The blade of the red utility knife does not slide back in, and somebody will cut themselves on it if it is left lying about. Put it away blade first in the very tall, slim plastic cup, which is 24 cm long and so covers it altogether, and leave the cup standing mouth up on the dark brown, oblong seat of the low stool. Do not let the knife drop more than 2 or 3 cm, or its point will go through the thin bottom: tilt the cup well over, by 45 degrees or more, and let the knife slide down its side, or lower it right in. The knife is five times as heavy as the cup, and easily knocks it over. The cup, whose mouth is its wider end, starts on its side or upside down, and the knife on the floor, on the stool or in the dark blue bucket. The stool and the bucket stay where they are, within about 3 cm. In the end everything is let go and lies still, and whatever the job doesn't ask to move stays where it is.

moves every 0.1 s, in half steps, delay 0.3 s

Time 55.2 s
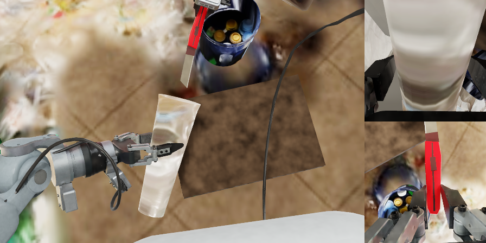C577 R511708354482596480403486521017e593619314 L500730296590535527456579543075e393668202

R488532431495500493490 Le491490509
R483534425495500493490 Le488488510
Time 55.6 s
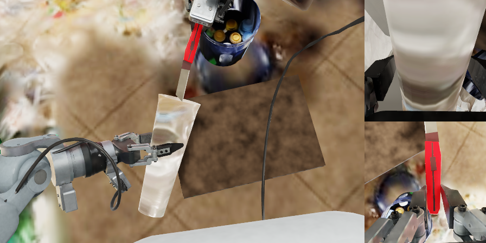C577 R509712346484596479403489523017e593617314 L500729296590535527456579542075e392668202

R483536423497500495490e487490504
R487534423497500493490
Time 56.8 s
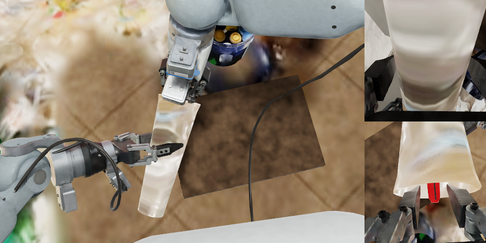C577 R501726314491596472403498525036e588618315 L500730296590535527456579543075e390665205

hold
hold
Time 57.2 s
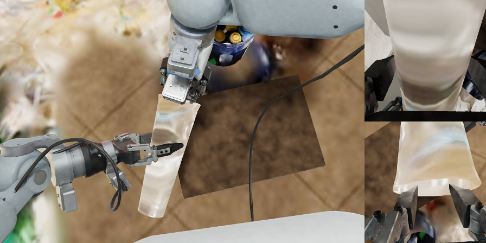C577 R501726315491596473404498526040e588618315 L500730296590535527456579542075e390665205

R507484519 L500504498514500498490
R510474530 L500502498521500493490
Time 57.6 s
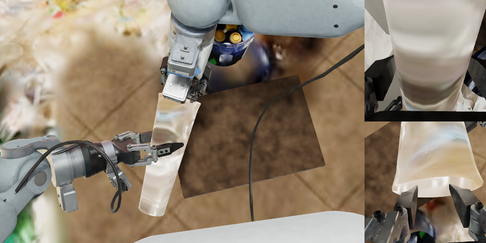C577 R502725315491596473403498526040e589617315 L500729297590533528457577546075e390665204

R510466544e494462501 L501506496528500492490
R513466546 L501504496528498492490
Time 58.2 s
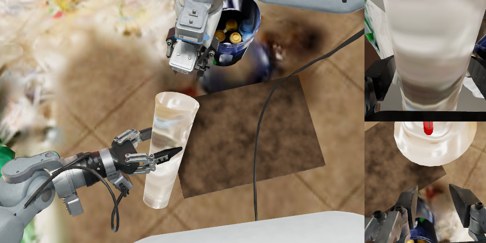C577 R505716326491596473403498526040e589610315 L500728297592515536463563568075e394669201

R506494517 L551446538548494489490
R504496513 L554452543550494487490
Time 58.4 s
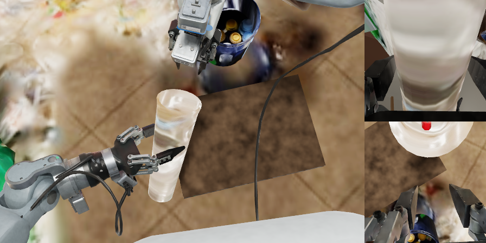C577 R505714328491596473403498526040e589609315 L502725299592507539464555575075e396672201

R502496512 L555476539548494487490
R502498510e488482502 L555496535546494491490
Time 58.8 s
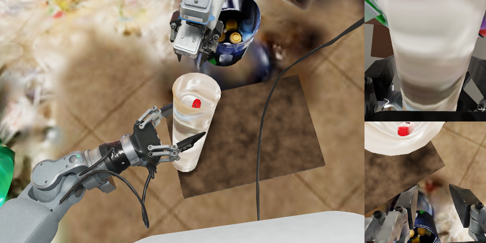C577 R506712331491596473403498526040e588605315 L513714306590485541464529589075e407683204

R503498509 L535532521527496496490e595548525
R501498506 L523530511516498500490e602540495
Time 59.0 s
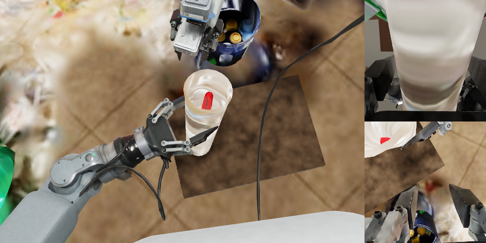C577 R506712332490596473403498526040e587604315 L518714309588475539463515592075e415689208

L502516510506496499490
Re492490501 L495508509
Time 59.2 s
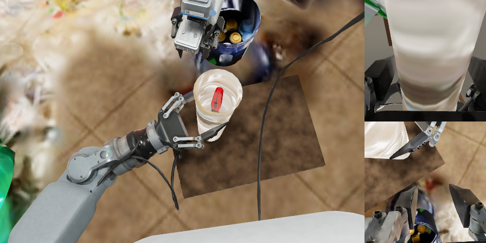C577 R507712333491596473404498526040e586603315 L524715311587467536463503593075e425695212

Re492490501 L496504501
hold
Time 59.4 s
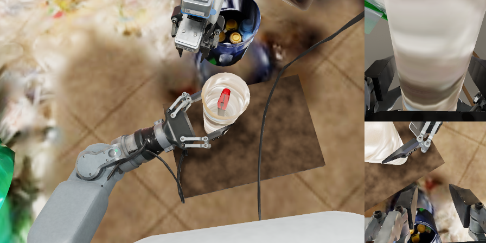C577 R507712333490596473404498526040e586603315 L526718312587466534463499593075e433698212

hold
hold
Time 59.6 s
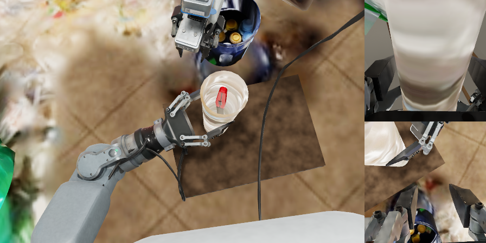C577 R507711333491596473404498526040e586602315 L525718313587465535462499593075e435699212

hold
hold
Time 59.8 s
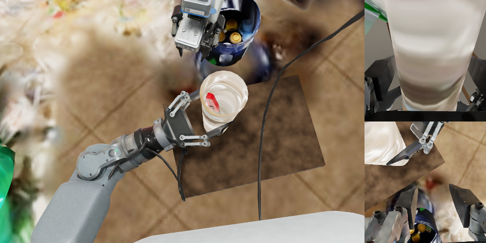C577 R507711334491596473404498526040e585602315 L525718313587465535462499592075e435699212

hold
hold
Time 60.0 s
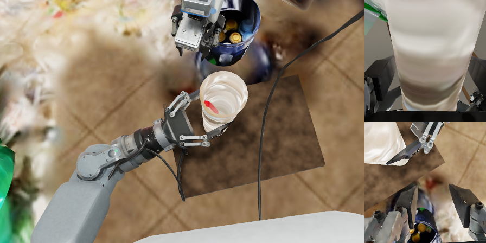C577 R507711334491596473404498526040e585602315 L525718313587465535462499592075e435699212

L500502500
L500506500
L500516500
L500522502e539510498
L497526504
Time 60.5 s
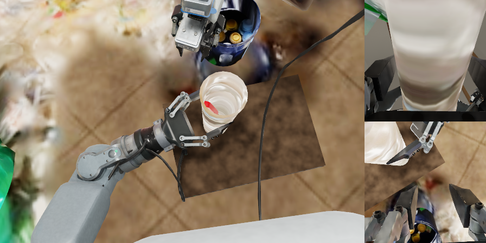C577 R507711334491596473404498526040e585601315 L525719313587465535462499592075e435699212

L495528503
L498524502
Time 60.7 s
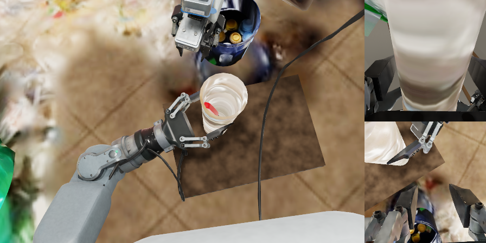C577 R507711334491596473404498526040e585601315 L526720312587465535462499593075e437699212

L497516504
L498510502
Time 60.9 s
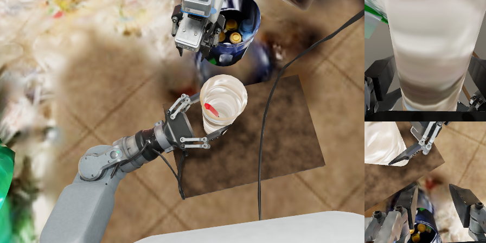C577 R507711334491596473404498526040e585601315 L526723313587465535462499593075e442700211

L498506502
L498506500
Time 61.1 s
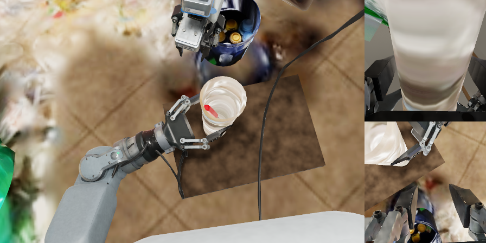C577 R507711334491596473404498526040e585601315 L526725313587465535462499593075e445701211

L498506500
L498506500
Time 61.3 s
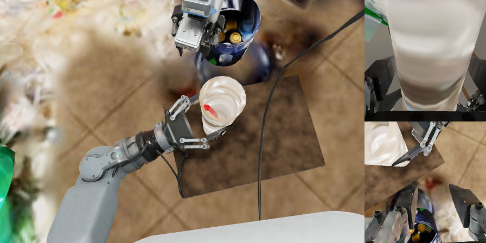C577 R507711334491596473404498526040e585601315 L525725313587465535462499592075e446701212

L498506500
L498506498
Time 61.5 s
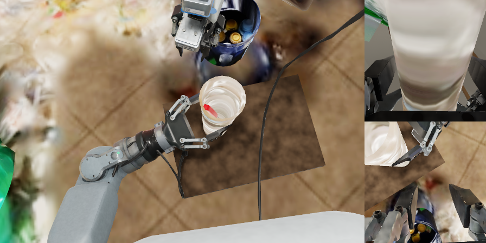C577 R507711334491596473404498526040e585601315 L525725313587465535462499592075e447701212

L500506498
L500504498
L500504498
L500504498
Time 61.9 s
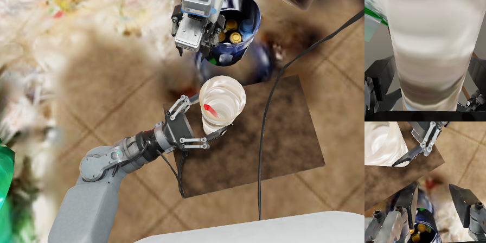C577 R507711334491596473404498526040e585601315 L525725313587465535462499592075e447701212

hold
hold
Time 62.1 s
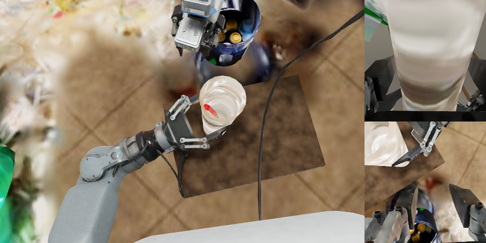C577 R507711334491596473404498526040e585601315 L525725313587465535462499592075e447701212

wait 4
L500504498500500500528
L500504498500500500528
L498502500498500500524
L500492502500500500508
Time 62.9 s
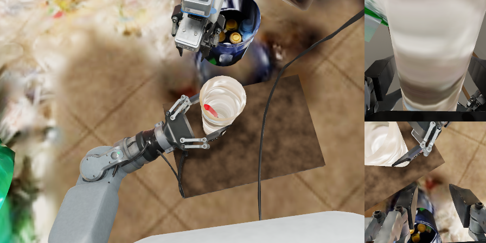C577 R507711334491596473404498526040e585601315 L526725313587465535462499592076e447701212

L499490504
L502494500
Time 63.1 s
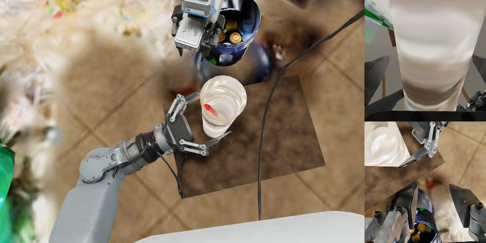C577 R507711334491596473404498526040e585601315 L525727312587466536462500592097e448702211

hold
hold
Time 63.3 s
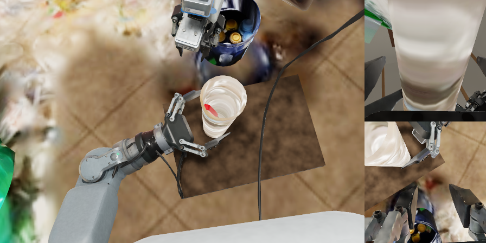C577 R507711334491596473404498526040e585601315 L525726313587466536462500592101e448701211

L490498497
L481498493
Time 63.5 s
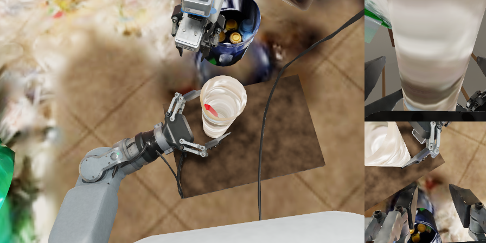C577 R507711334491596473404498526040e585601315 L525726313587466536462499592101e448701211

L456494483e457490489
L439492477e444486481
L436494470
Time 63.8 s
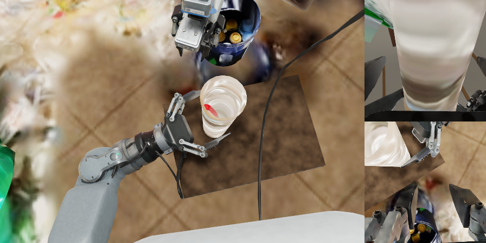C577 R507711334491596473404498526040e585601315 L524726312587466535462499593101e447701210

L438490468
L453490479
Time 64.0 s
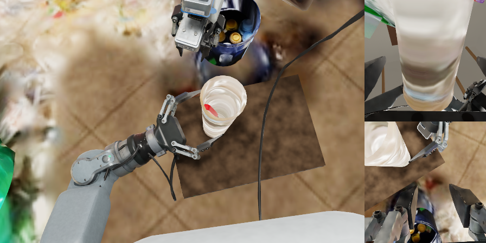C577 R507711334491596473404498526040e585601315 L519725311587466536461500592101e443700209

L468494487
L489494494
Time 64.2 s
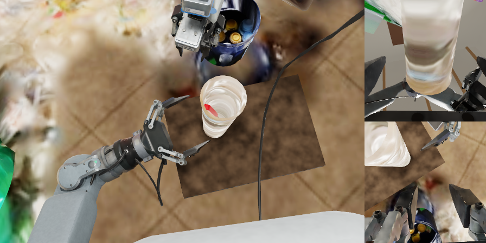C577 R507711334491596473404498526040e585601315 L513724307587466536462500592101e438699206

L494500499
L498500502
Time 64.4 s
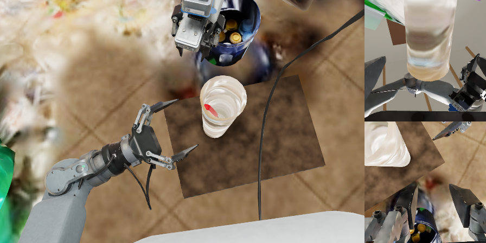C577 R507711334491596473404498526040e585601315 L508724306587466536462499592101e435698204

hold
hold
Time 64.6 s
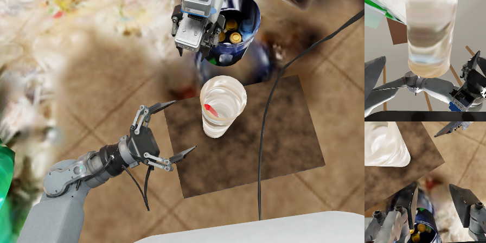C577 R507711334491596473404498526040e585601315 L507723305587466535462499593101e434698204

hold
hold
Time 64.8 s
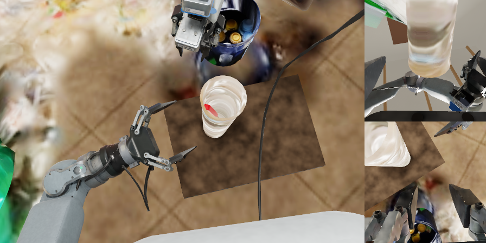C577 R507711334491596473404498526040e585601315 L507723305587466535462499593101e434698204

hold
hold
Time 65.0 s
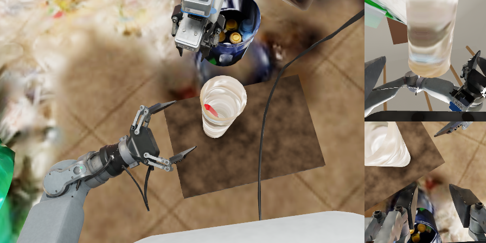C577 R507711334491596473404498526040e585601315 L507723305587466535462499593101e434698204

hold
hold
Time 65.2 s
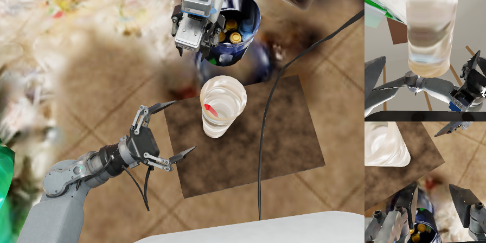C577 R507711334491596473404498526040e585601315 L507723305587466535462499593101e434698204

hold
hold
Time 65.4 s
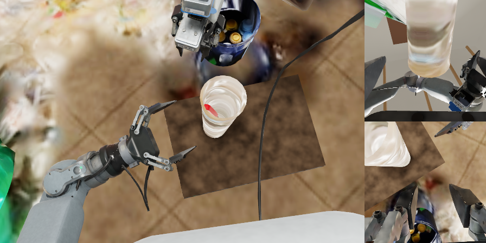C577 R507711334491596473404498526040e585601315 L507723305587466536462499592101e434698204

hold
hold
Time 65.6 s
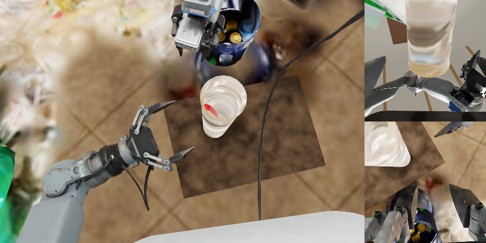C577 R507711334491596473404498526040e585601315 L507723305587466536462499592101e434698204

done
